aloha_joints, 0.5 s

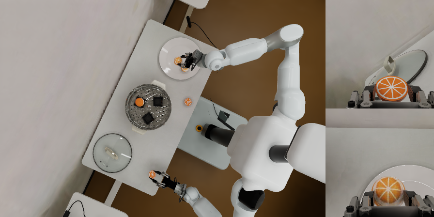R joints 21 21 -66 108 118 -32 43, 569 -289 217, 57 5 -82, 9 -100 0, 47. L joints 107 -34 -27 -97 -10 -19 -32, 383 460 113, 99 5 -16, -6 -81 -58, 53. Camera 511 78 1466, 1 -4 -100, -89 -45 1
[1.862, -0.592, -0.475, -1.701, -0.183, -0.338, -0.562, 0.60, 0.374, 0.360, -1.156, 1.884, 2.059, -0.551, 0.755, 0.53]

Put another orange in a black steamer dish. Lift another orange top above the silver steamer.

[1.822, -0.578, -0.446, -1.681, -0.013, -0.315, -0.614, 0.48, 0.431, 0.408, -1.131, 1.896, 2.015, -0.672, 0.664, 0.41]
